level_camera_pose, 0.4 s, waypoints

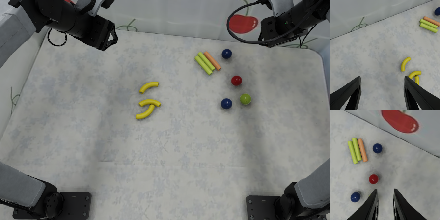R 268 507 431, -14 92 36, 94 1 33, 23. L -160 464 414, 29 84 45, 86 -1 -52, 61. Camera 696, -1 92 40, 100 1 0
R567627358486592536594501533023 L460616354529584545586499448061

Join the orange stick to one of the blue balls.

R545652369481593531585500553022 L498631354549578539563499423060
